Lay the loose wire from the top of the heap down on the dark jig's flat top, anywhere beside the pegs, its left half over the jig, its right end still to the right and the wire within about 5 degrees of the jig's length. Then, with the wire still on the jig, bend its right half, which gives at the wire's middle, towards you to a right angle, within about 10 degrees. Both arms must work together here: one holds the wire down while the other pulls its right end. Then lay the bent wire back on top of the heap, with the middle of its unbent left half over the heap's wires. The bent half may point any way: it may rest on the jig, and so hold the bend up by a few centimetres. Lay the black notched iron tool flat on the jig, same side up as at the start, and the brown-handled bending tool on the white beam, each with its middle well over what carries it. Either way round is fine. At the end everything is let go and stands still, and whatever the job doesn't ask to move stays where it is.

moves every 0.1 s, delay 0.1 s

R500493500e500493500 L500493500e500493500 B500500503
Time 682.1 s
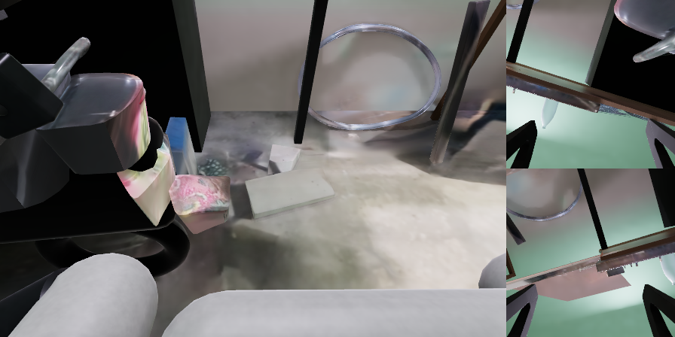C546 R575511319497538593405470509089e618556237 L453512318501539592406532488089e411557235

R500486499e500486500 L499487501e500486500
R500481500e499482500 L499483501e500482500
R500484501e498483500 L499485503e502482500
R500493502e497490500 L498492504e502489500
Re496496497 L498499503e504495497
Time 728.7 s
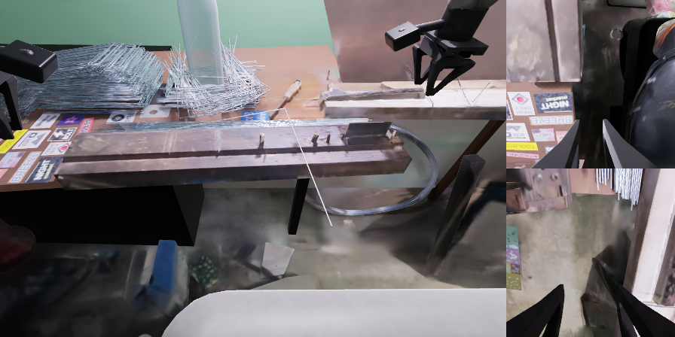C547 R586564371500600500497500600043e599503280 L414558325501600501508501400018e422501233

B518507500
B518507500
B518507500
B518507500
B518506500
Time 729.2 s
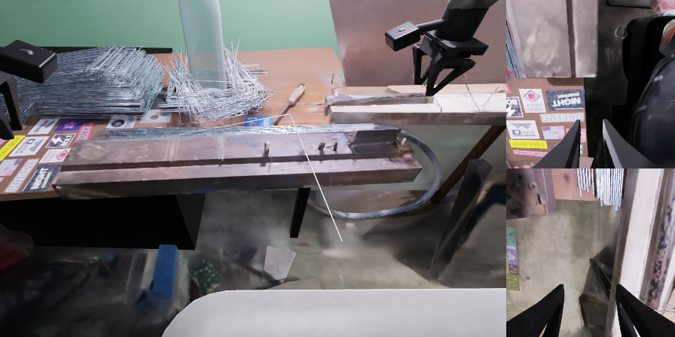C546 R586566367500600500499500600043e598504277 L413559324501600501506501400018e420503232

B518506500
B518506500
B518507500
B518507500
B518507500
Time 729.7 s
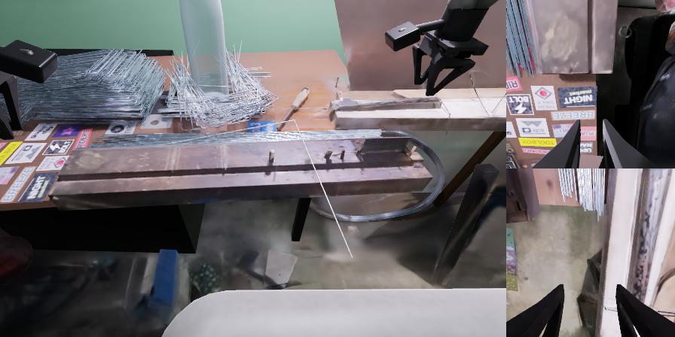C546 R586562367500600500499500600043e597500277 L413555325501600501506501400018e419499233

B518507500
B518507500
B518507500
B518507500
B519507500
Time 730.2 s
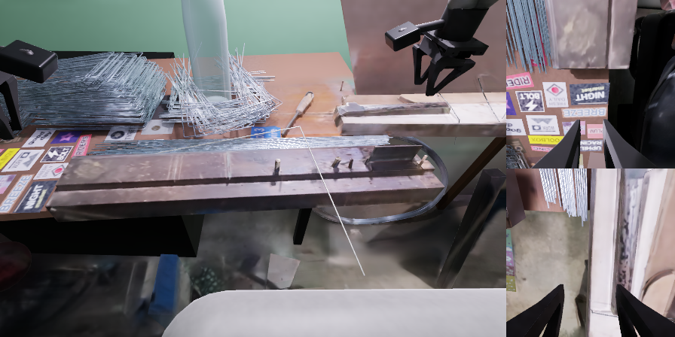C546 R589561365500600500498500600043e601499275 L416554321501600501507501400018e423498229

B519507500
B519507500
B519507500
B518507500
B518507500
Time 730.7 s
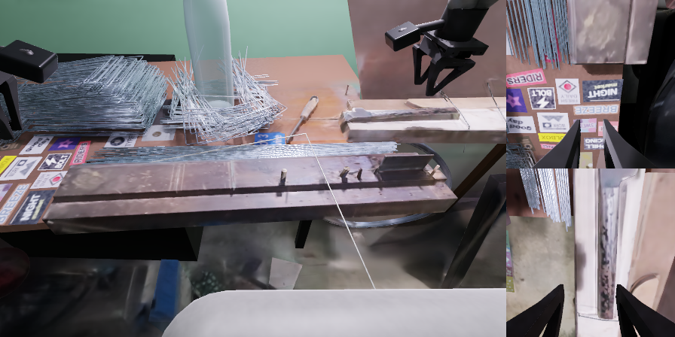C546 R585563369500600500497500600043e598501278 L413557323501600501508501400018e421500231

B518507500
B514505500
B509503500
B505502500
hold
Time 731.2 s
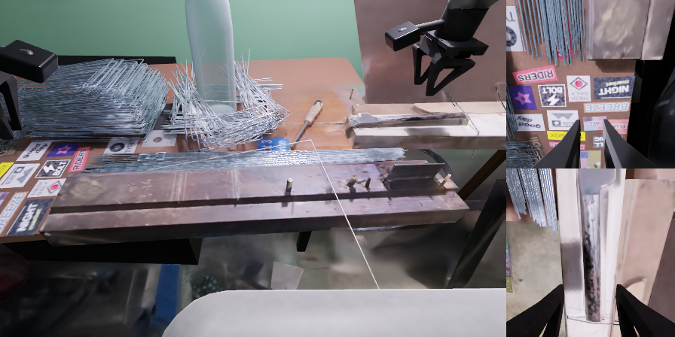C546 R585563366500600500498500600043e598502276 L413557321501600501507501400018e420500229

hold
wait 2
R500507500500500504500
R499515500500499508500
R499527500499499513500
R500533500499499516500
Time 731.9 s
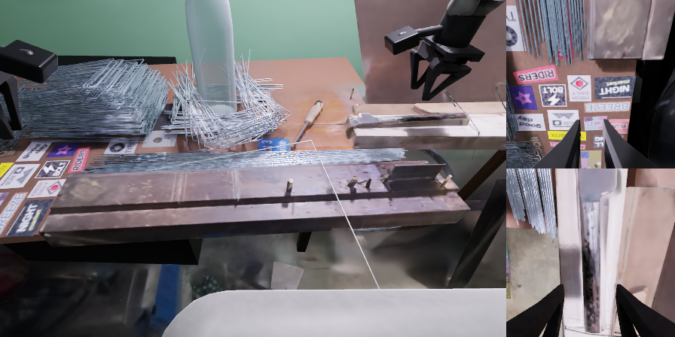C546 R584569366491600499496501600043e599504276 L413557321501600501507501400018e420500229

R503532500500500512500
R504529500500501507500
R501524501500500503500
R499522501
R500513501
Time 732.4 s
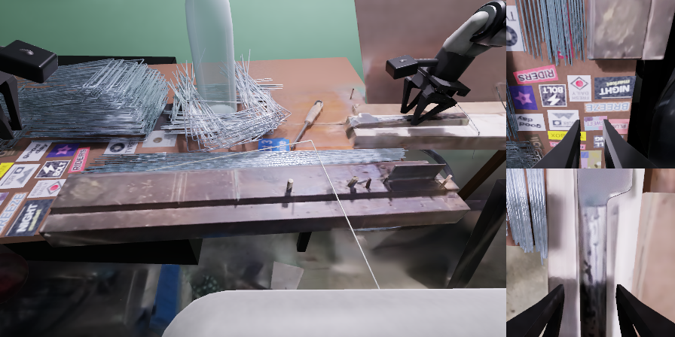C546 R585582366479598498496501600043e602510278 L413557321501600501507501400018e420500229

R499505501
R499501501501500500460
R500500501501500500460
R501500501501500500470
R501500500500500500477
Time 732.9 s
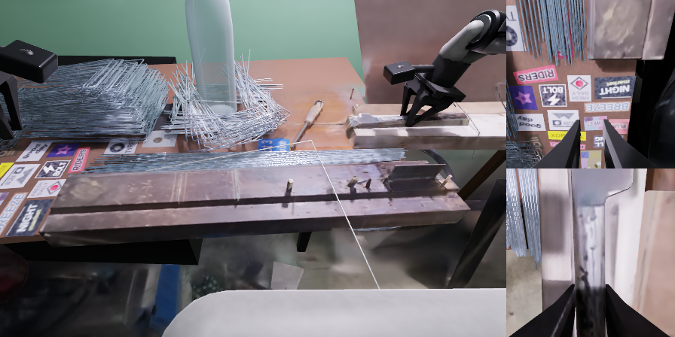C546 R585583366479598498496501600024e602510277 L413557321501600501507501400018e420500229

R500500500500500500477
R500500500500500500477
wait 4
R500488498
R500477497
R496459492
R490442490
R473448483
R458465476
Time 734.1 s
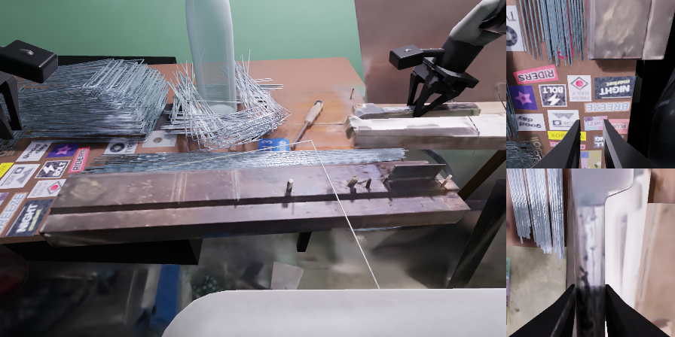C546 R581570361480598498496501600024e602506273 L413557321501600501507501400018e420500229

R449485469
R449490472e503492486
R450488473e503494489
R451488474503500500490
R450490473
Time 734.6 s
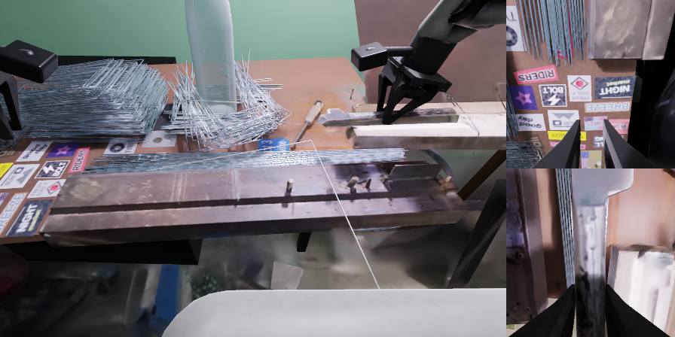C546 R555569345480598496496503600024e602501267 L413557321501600501507501400018e420500229

R448490474
R444491476
R444493476e491499518
R443493479e489503525
R441493481
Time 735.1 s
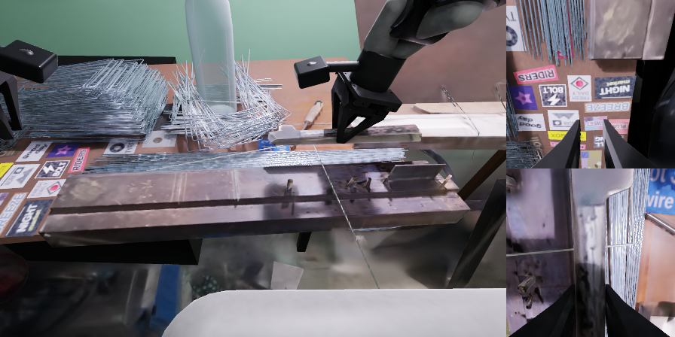C546 R530568332480598498497501600024e597499273 L413557321501600501507501400018e420500229

R441496482
R439495483501497501490
R437494485502497501490
R438495485e461514541
R439495486e456514538
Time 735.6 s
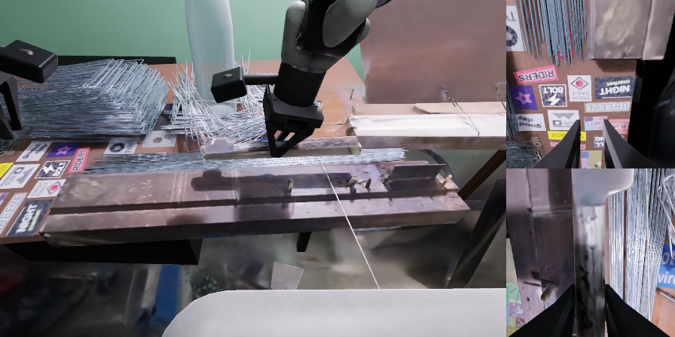C546 R502568324481598499496500600024e582503290 L413557321501600501507501400018e420500229

R438495485
R440496484
R439494485501498502490
R457501488e463493504
R474507492e478486495
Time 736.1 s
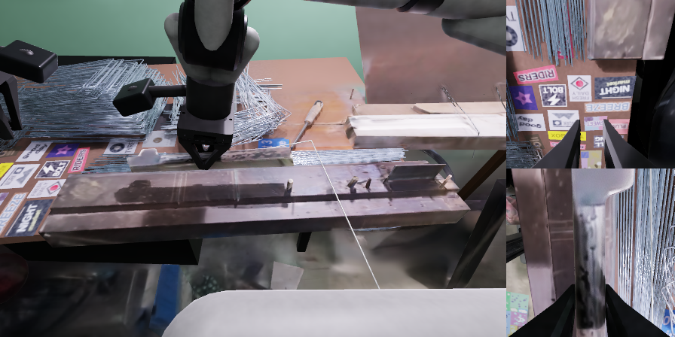C546 R475570317480598497494501600024e562509302 L413557321501600501507501400018e420500229

R493502500
R496495503
R496492501
R497492501
R497492501
R497492501
R497493500
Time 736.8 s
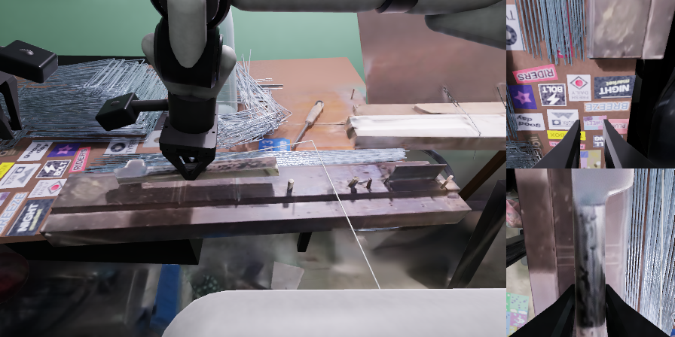C546 R474572317481598498494500600024e557506301 L413557321501600501507501400018e420500229

R499495500
R500497500
R500498501
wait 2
R500506499
R500513498500499500490
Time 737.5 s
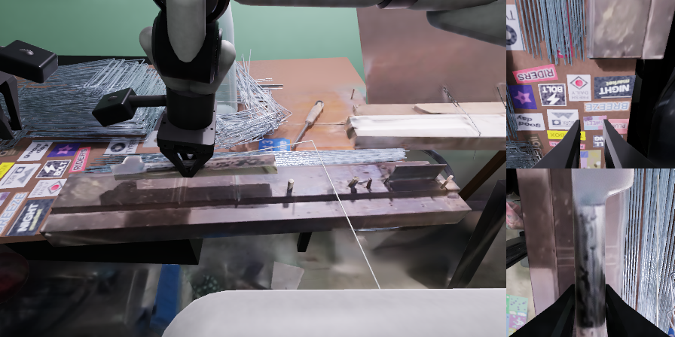C546 R474571317479598500494499600024e557506301 L413557321501600501507501400018e420500229

R501517497e498498499
R502519496e498497498
R501512498
R500508501
R501507499
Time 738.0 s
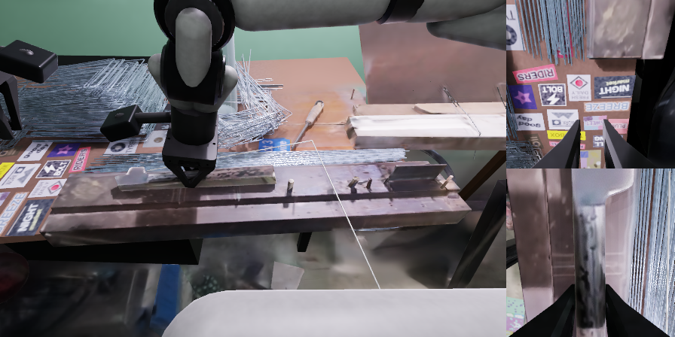C546 R474577317479598500494499600024e557506301 L413557321501600501507501400018e420500229

R501505498
R500503499499500500517
R501502499499500500517
R501502499499500499516e499497498
R502503499
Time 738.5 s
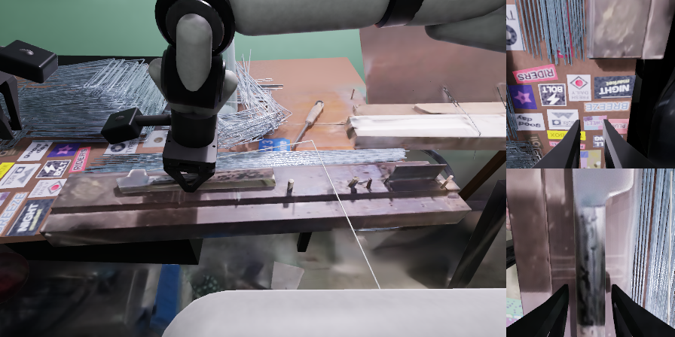C546 R474578317479598499493499600038e557506301 L413557321501600501507501400018e420500229

R502502499
R502503497
R501501497
R500501498
hold
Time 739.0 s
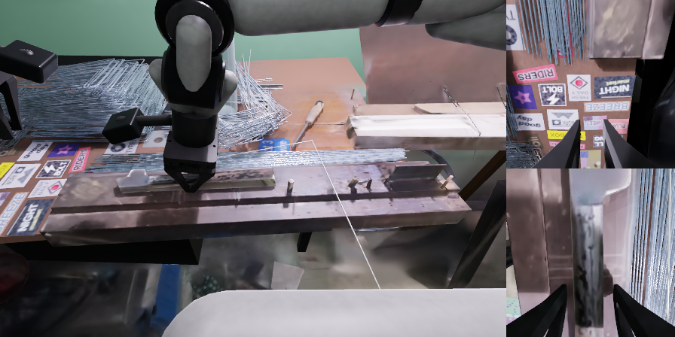C546 R474578317480598499494499600039e557506301 L413557321501600501507501400018e420500229

hold
hold
hold
R500488500
R500478500
R513470508502498500500
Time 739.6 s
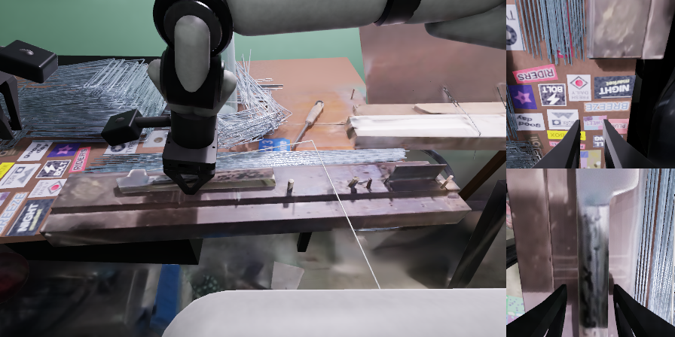C546 R473576316480598497493501600039e559504299 L413557321501600501507501400018e420500229

R528469517502496499500
R544478527503495498500
R548484531504494498500e538481475
R552490530504489496500
R553492530505486494500
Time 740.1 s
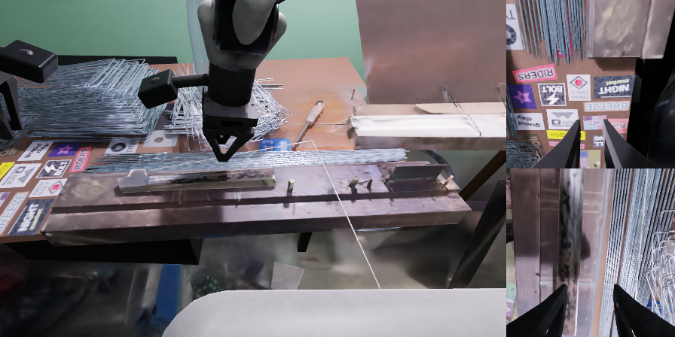C546 R492568326483599497480499598039e571497291 L413557321501600501507501400018e420500229

R552491530506484494500
R552492530505484494500
R551494532505483494500
R550494537505483494500e526509491
R545499540505482494500e521515501
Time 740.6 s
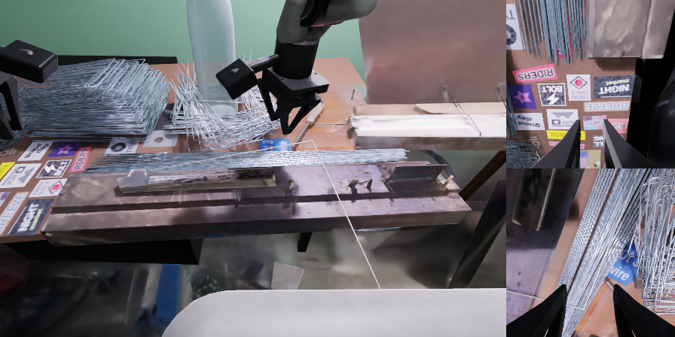C546 R516565342495600502448495586039e583495283 L413557321501600501507501400018e420500229

R541505543505481494500
R532510546505480494500
R523511550505479493500
R515515551505479493500
R508519547504479494500
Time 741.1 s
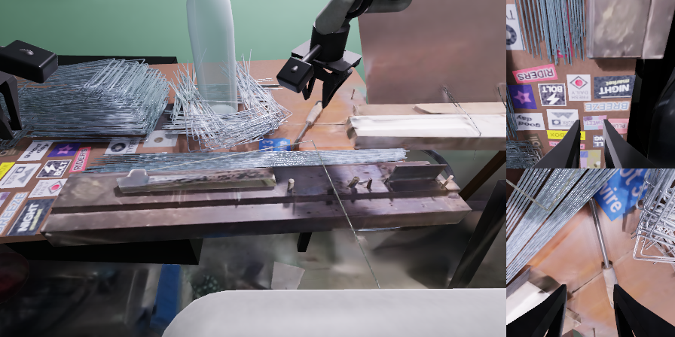C546 R532570366505599511421497561039e586504288 L413557321501600501507501400018e420500229

R504515537503484496500
R502511529502488497500
R498504515501493499500
R496500505
R498498501
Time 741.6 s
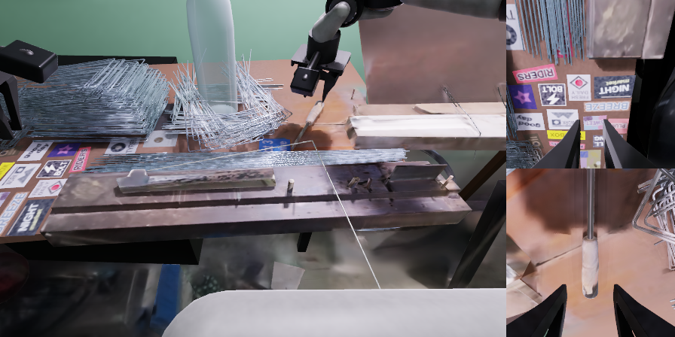C546 R534575377508599515411500546039e580511297 L413557321501600501507501400018e420500229

R498497501
R498497501
R498498501
R498497501
R499498501
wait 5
R501507502
R503515505500501499500
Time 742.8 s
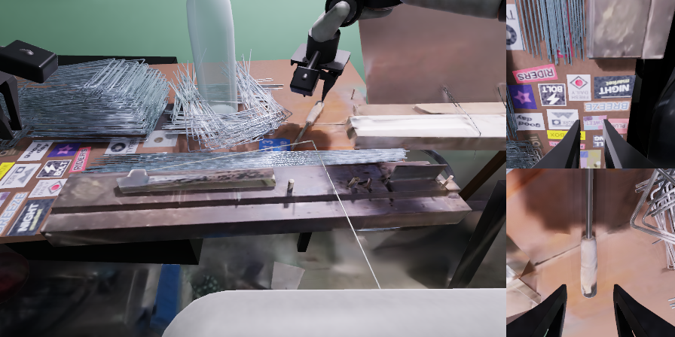C546 R534575378508599515411500546039e580512298 L413557321501600501507501400018e420500229

R504524507
R505528507
R505527506
R504525503
R502521502
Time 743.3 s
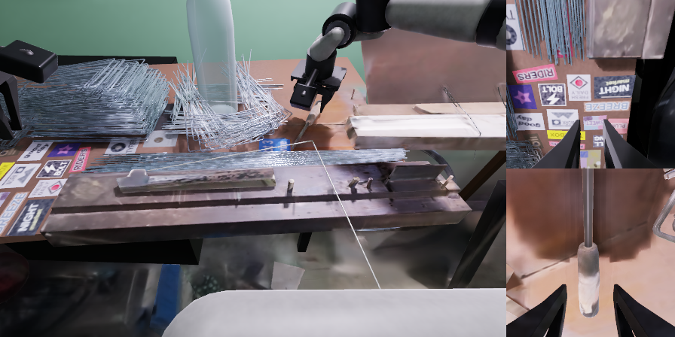C546 R536586381508598516412500547039e579517300 L413557321501600501507501400018e420500229

R502519502
R502512502
R502506500e503505501
R501501500500501500461e503503500
R500500499500501500461
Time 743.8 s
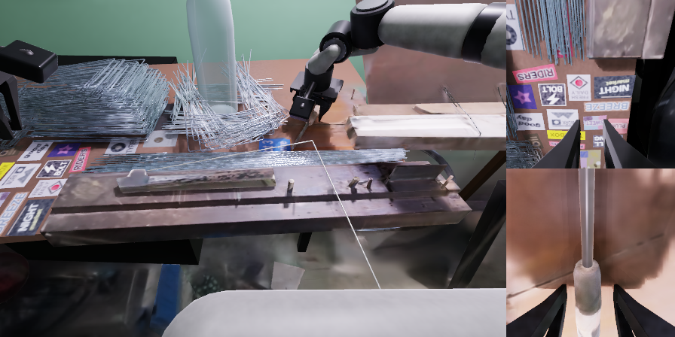C546 R535592382507599515411499546026e579520301 L413557321501600501507501400018e420500229

R503500500500501499475
R504500500500501499480
R503499500500501499480
R503499500500501499480
hold
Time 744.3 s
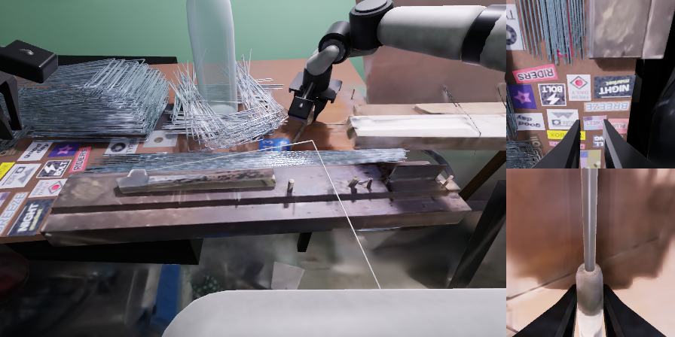C546 R536592382508598515412500547021e580520301 L413557321501600501507501400018e420500229

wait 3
R502488498
R504477495
R509458494
R513445494501502501490
R524452491501511501490
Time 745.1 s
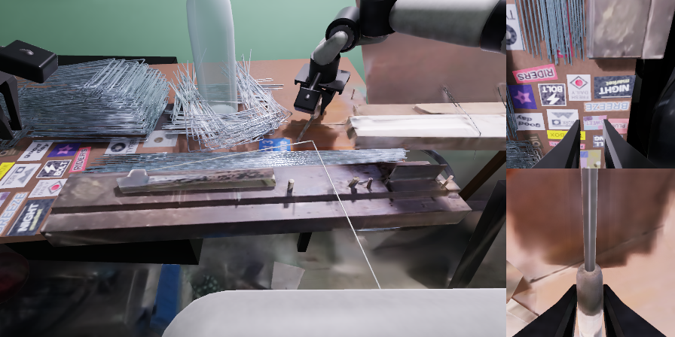C546 R540581379510599514413502549021e583515297 L413557321501600501507501400018e420500229

R533462489502519501490
R536481485501525500490
R535492483500527500490
R534497480500526501490e518490478
R535496480501526501490
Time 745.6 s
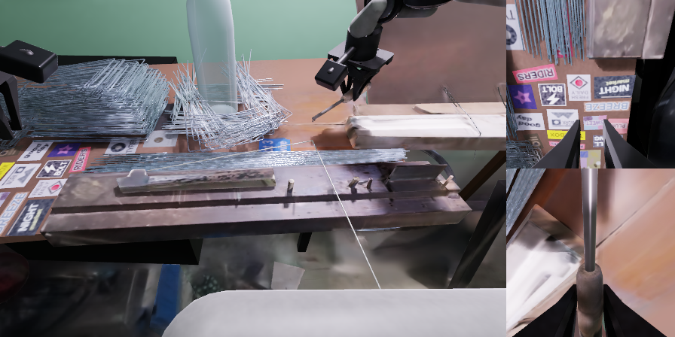C546 R556572371514598510439501579021e591506287 L413557321501600501507501400018e420500229

R542496484501527500490
R544497486500526500490
R549496492500523501490
R554496497501520501490
R556499501501519501490
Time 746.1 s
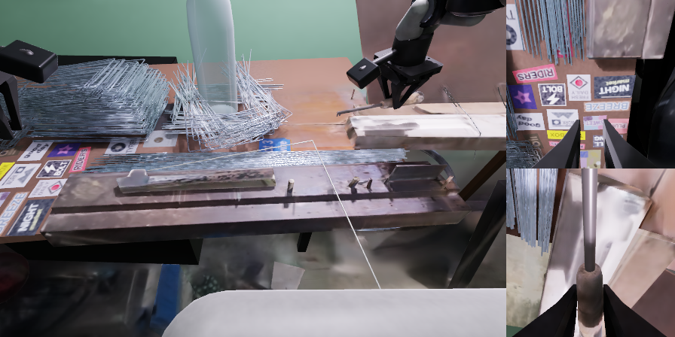C546 R579571366517598505476500597021e597504278 L413557321501600501507501400018e420500229

R554502502500519501490
R531511502499511501490
R511517502500504501490
R499511503
R496503503
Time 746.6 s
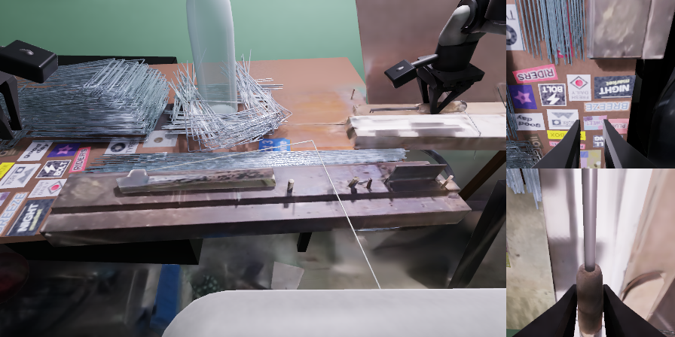C546 R595577365517598500495501600021e600506277 L413557321501600501507501400018e420500229

R496499503
R496498503
R497498503
R497498503
R497498503
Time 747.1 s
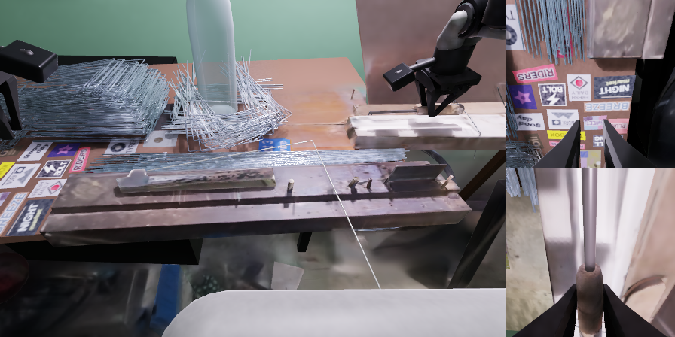C546 R595577366517598500495501600021e600507277 L413557321501600501507501400018e420500229

R498498502
R499498501
R500498501
R500498500
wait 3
R500505500
R499512500
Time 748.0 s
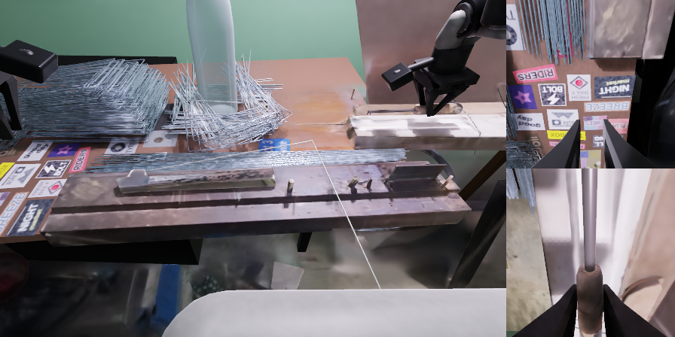C546 R594577366517598502494499600021e600507278 L413557321501600501507501400018e420500229

R499515499
R500517498
R500514498
R500510499
R500506499
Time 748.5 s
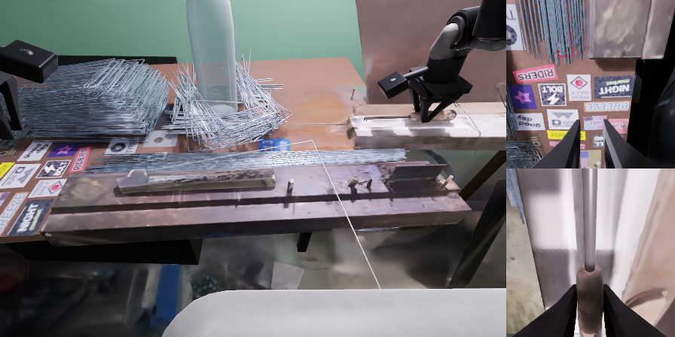C546 R594582366517599502494499600021e600508278 L413557321501600501507501400018e420500229

R500504499
R500503499499500500520
R501503498499500500520
R501502499499500500518
hold
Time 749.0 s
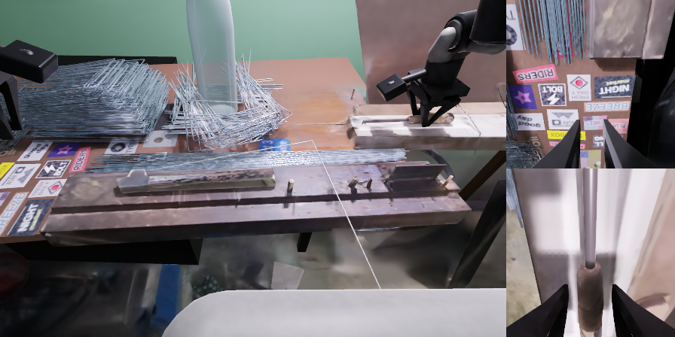C546 R594583366517599501494500600039e600509279 L413557321501600501507501400018e420500229

hold
hold
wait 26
R498489499
R496480499
R495465494
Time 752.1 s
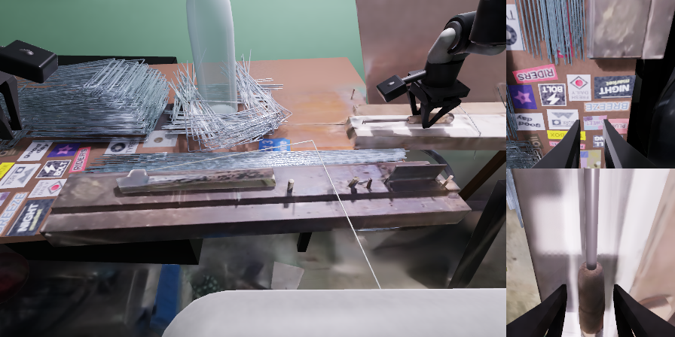C546 R594582366517599500494501600039e600507277 L413557321501600501507501400018e420500229

R494454489
R499455477
R507462468
R509474469
R508483475
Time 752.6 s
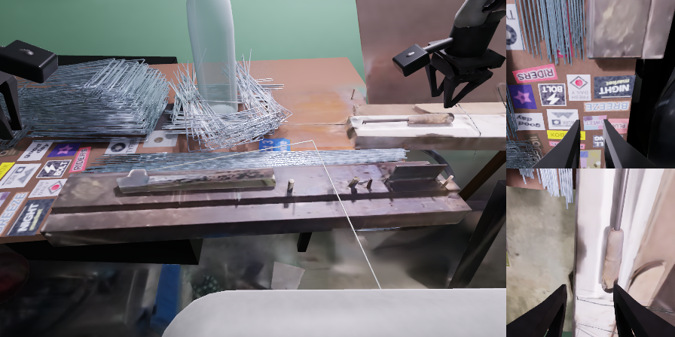C546 R594564356517598502494499600039e601501268 L413557321501600501507501400018e420500229

R503492486
R500497493
R499498497
R499498497
R498498497
R499499498
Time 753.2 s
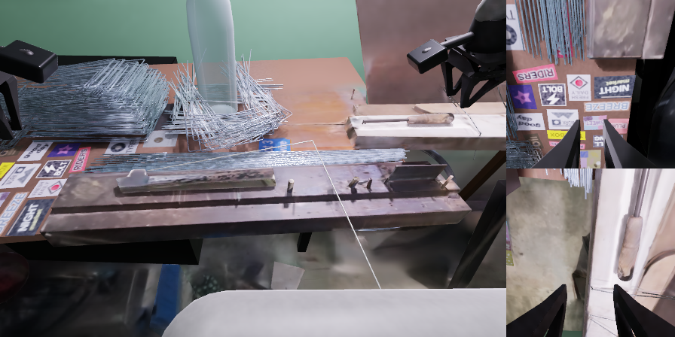C546 R595562353517599502494499600039e603499263 L413557321501600501507501400018e420500229

hold
hold
hold
hold
hold
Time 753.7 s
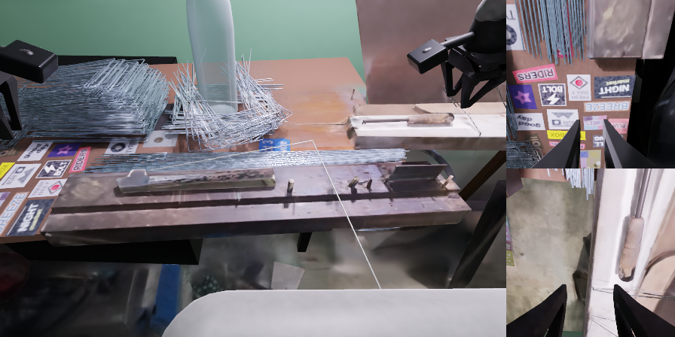C546 R594562353517599501494500600039e603499263 L413557321501600501507501400018e420500229

hold
hold
hold
hold
hold
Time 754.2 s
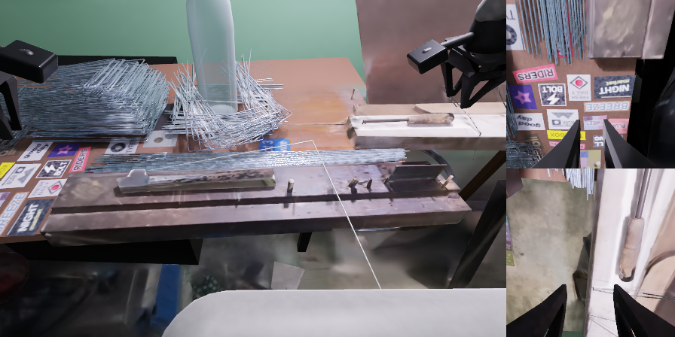C546 R594562353517599501494500600039e603499263 L413557321501600501507501400018e420500229

hold
hold
hold
hold
hold
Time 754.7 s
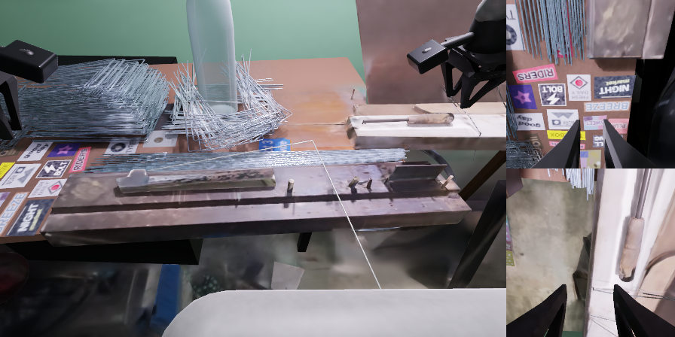C546 R594562353517599501494500600039e603499263 L413557321501600501507501400018e420500229

done
